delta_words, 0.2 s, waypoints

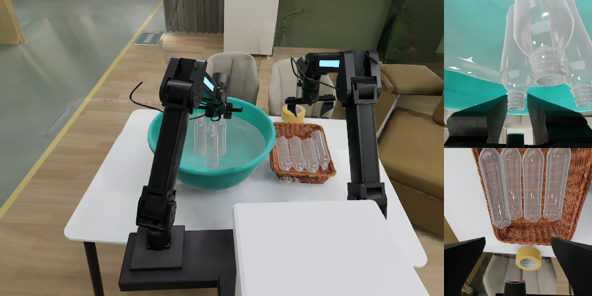R 331 617 990, 18 94 29, -98 14 15, 85. L 0 646 1026, 9 73 67, -99 0 14, 25. Camera 847, 1 62 79, 100 -1 0

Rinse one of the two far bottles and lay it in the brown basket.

R left 23 up 20 near 13 tipaway 1 cw 2 tipleft 5 open 1 L up 16 near 1 close 25
